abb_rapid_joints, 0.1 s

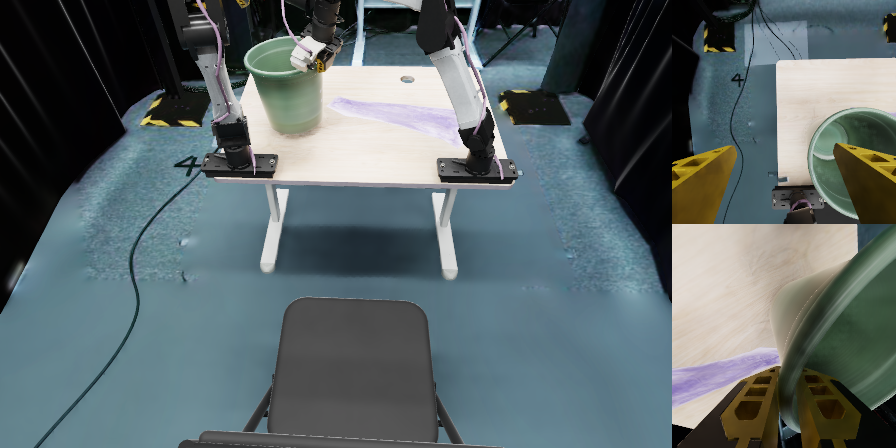R joints 67 122 126 -80 4 -88, 185 110 835, 15 20 -97, 40 88 25, 13. L joints 13 78 99 -83 7 11, 282 357 954, 47 -1 -88, 1 -100 1, 94. Camera -835 -10 1383, 66 5 -75, 6 -100 -2
T_ROB_R: MoveAbsJ [67.4,121.9,125.8,-79.7,3.5,-87.8], vmax, fine, tool0;
T_ROB_R: g_MoveTo 12.6;
T_ROB_L: MoveAbsJ [13.2,78.4,98.7,-82.7,6.6,11.0], vmax, fine, tool0;
T_ROB_L: g_MoveTo 94.4;

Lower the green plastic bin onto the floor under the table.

T_ROB_R: MoveAbsJ [68.6,117.2,124.1,-78.7,4.1,-86.1], vmax, fine, tool0;
T_ROB_R: g_MoveTo 0.0;
